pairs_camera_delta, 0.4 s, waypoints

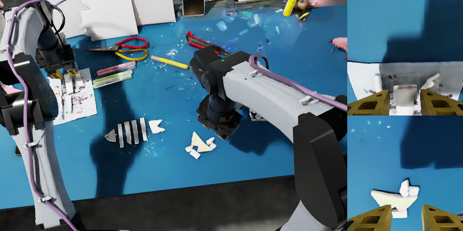R 108 34 706, 4 46 89, 76 56 -32, 25. L -326 -127 841, 3 47 88, 96 -27 11, 25. Camera 719, -3 -44 -90

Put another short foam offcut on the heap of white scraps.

R: position x=-3 y=+4 z=+1 rotation rx=+0.8 ry=-0.2 rz=+0.6 grip=-1 | L: position x=-7 y=-2 z=+4 rotation rx=+0.9 ry=+0.4 rz=-0.3 grip=+9
